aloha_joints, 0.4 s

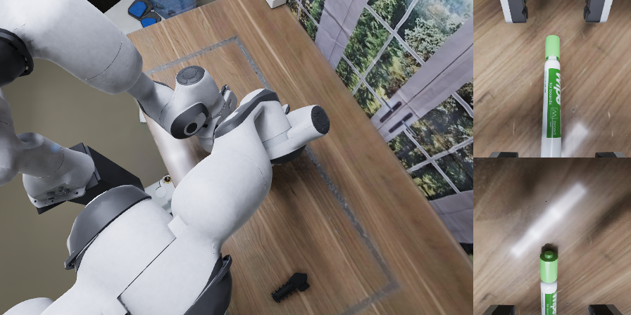R joints 10 45 11 -93 22 124 97, 588 21 64, -31 35 -88, -75 -66 0, 46. L joints -7 26 -12 -135 -35 174 112, 516 103 60, 19 -22 -96, -75 -66 0, 46. Camera 379 -216 855, 14 27 -95, 87 -48 0
[-0.118, 0.449, -0.203, -2.361, -0.619, 3.029, 1.948, 0.60, 0.173, 0.788, 0.186, -1.628, 0.381, 2.168, 1.698, 0.58]

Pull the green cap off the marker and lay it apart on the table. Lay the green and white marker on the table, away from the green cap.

[-0.098, 0.544, -0.229, -2.302, -0.621, 3.070, 1.969, 0.59, 0.178, 0.849, 0.184, -1.601, 0.383, 2.202, 1.685, 0.58]
